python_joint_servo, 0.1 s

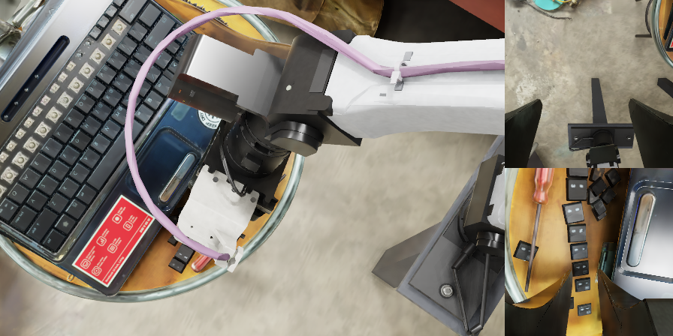R joints 17 86 44 -32 -21 -81, 268 -118 28, 15 42 -90, 96 15 24, 25. L joints 12 86 110 -86 5 10, 279 279 305, 47 0 -88, 0 -100 0, 87. Camera 150 4 757, 13 -18 -98, -81 -58 0
right.servo_j([0.301, 1.497, 0.771, -0.554, -0.359, -1.422])
right.gripper.move(0.025)
left.servo_j([0.205, 1.496, 1.920, -1.507, 0.095, 0.181])
left.gripper.move(0.087)

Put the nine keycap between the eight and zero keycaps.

right.servo_j([0.340, 1.473, 0.808, -0.586, -0.297, -1.231])
